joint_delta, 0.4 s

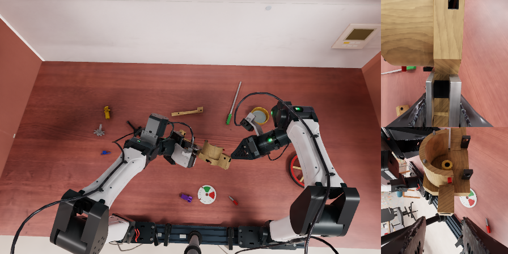R joints -1 98 80 -91 -47 -32, 249 -124 209, -22 74 -63, 30 -57 -77, 38. L joints -20 87 50 -23 41 89, 284 26 141, 14 -76 -64, -81 28 -52, 24. Camera 47 17 934, 38 2 -93, 4 -100 -1

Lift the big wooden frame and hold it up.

R533494471561495549499 L500500500500500498476
